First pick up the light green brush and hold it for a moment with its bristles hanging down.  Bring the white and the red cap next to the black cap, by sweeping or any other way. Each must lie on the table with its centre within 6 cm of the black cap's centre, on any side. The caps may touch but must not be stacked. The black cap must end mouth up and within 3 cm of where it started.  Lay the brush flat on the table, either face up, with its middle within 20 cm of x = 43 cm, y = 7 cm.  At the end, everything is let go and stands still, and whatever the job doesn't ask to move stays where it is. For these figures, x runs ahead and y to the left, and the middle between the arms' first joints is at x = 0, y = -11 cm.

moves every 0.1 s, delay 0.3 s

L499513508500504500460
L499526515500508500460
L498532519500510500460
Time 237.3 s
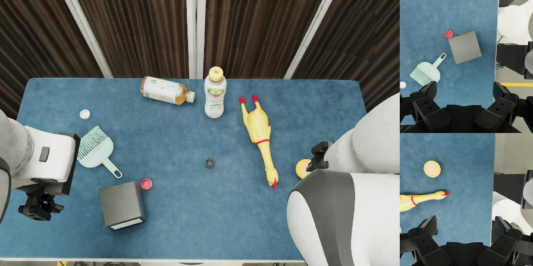C568 R553646276499600498497498400085e551559160 L430643279500600500497500400085e427559162

L498542522499512500467
L497547524499514500476
L497550526499515501485
L497540520499512501494
L498540521498512501500
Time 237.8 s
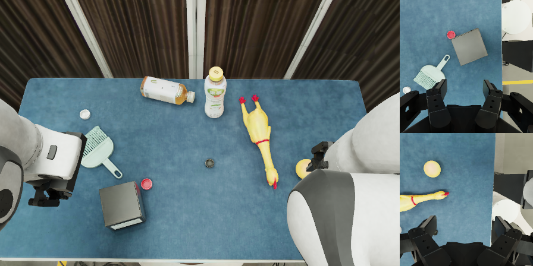C568 R553646276499600498497498400085e551559160 L430650284501600501488501401051e427557167

L498541522499513501500
L497544526500515501500
L497536521499512501500
L497538522499512501500
L497539525499513501500
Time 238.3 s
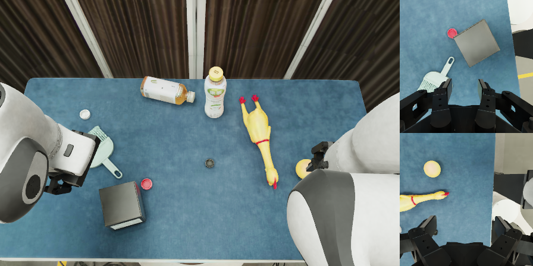C568 R553646276499600498497498400085e551559160 L429665292501600501472501404040e426553184

L497543529500515501500
L497536524499512501500
L497539524499512501500
L497541525499513501500
L497546527499514501500
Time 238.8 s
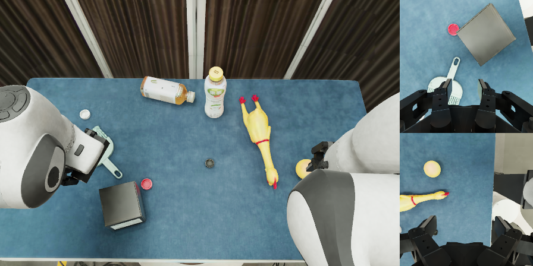C568 R553646276499600498497498400085e551559160 L429678299501600501458501409040e426552199

L497538522499511500500
L498541520499511500500
L499541518500511500500
L500540516500511500500
L500537514500510499500
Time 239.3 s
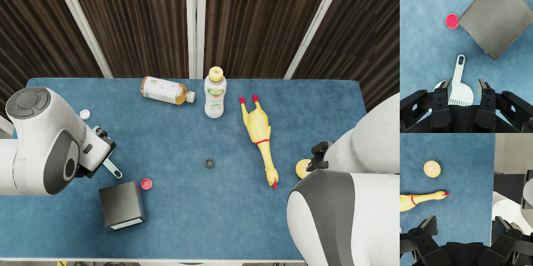C568 R553646276499600498497498400085e551559160 L428689305500600500447500415040e427553213

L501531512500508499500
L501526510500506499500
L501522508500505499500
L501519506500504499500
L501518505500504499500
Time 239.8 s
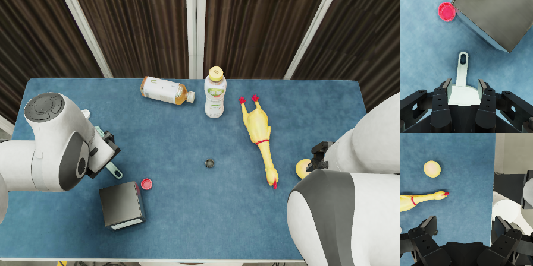C568 R553646276499600498497498400085e551559160 L427701308499600500437500423040e428557226

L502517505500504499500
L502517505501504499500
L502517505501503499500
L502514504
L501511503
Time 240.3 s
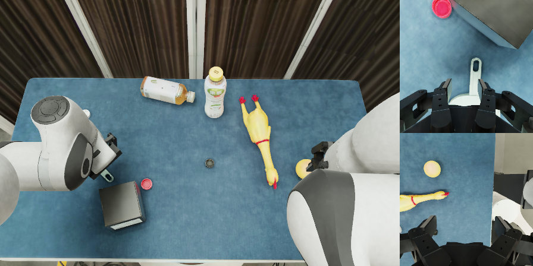C568 R553646276499600498497498400085e551559160 L427706309499600500433499426040e428559230

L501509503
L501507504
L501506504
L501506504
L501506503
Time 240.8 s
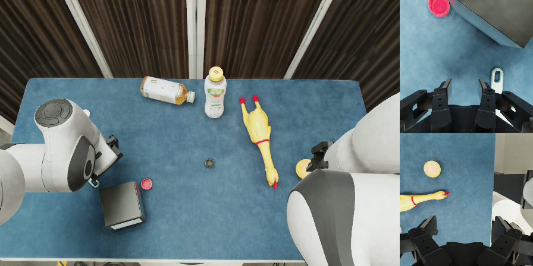C568 R553646276499600498497498400085e551559160 L427708309499600500432500427040e429560233

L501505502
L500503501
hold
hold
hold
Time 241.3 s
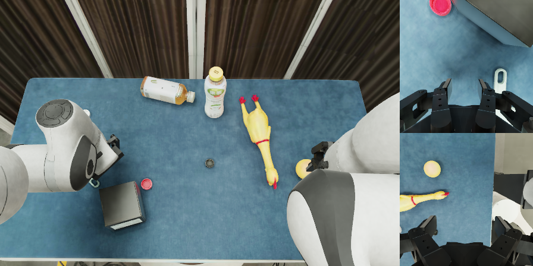C568 R553646276499600498497498400085e551559160 L427709310500600501432500427040e429561234

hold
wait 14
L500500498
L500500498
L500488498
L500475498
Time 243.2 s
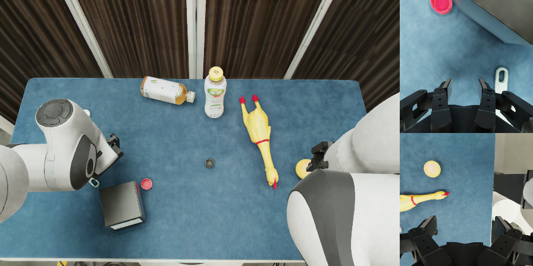C568 R553646276499600498497498400085e551559160 L427709311500600501432501427040e428560232

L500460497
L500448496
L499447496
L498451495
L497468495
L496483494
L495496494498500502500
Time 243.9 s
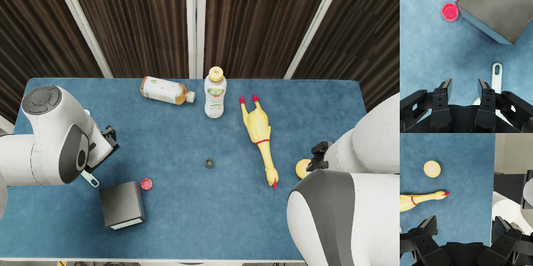C568 R553646276499600498497498400085e551559160 L428693312502600502432503427040e428556223

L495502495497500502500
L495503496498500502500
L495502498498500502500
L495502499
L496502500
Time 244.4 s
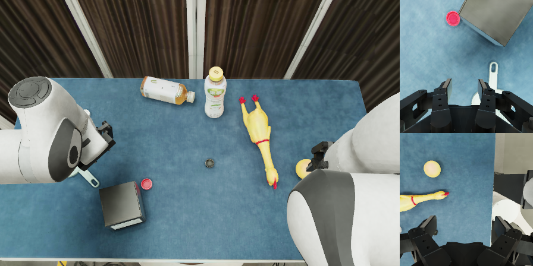C568 R553646276499600498497498400085e551559160 L429689310502600502431503427040e427554217

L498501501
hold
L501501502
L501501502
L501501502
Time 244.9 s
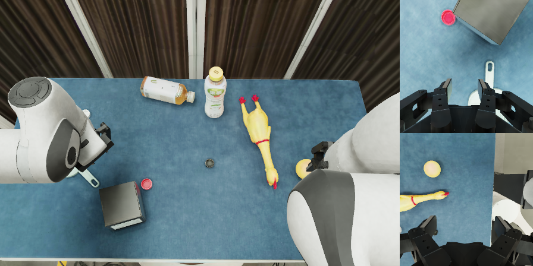C568 R553646276499600498497498400085e551559160 L427689310500600501431501427040e427554217

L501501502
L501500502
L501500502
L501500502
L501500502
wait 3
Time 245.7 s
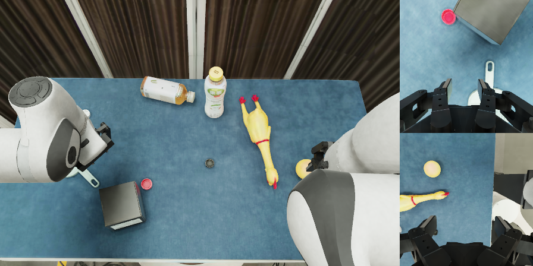C568 R553646276499600498497498400085e551559160 L427689310500600501432501427040e427554218

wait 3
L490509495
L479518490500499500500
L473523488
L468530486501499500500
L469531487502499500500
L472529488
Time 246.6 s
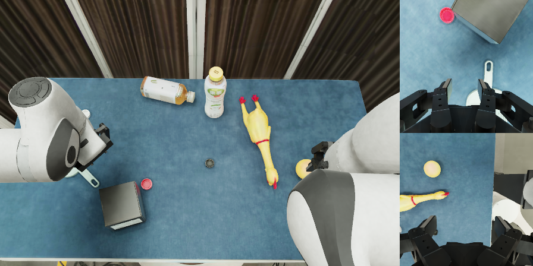C568 R553646276499600498497498400085e551559160 L424692309500600499433499426040e427555220

L476526490
L482520492503501499500
L487517494503501499500
L490515496503501499500
L493513497503501499500
